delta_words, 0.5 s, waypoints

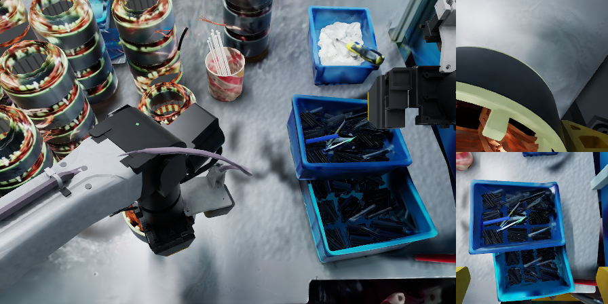R 244 397 298, -2 86 50, 100 1 1, 94. L -91 585 203, -2 100 -2, 41 -1 -91, 31. Camera 715, 0 86 50, 100 0 0

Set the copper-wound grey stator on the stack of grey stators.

R right 0 L left 3 up 40 away 60 tipaway 0 close 31
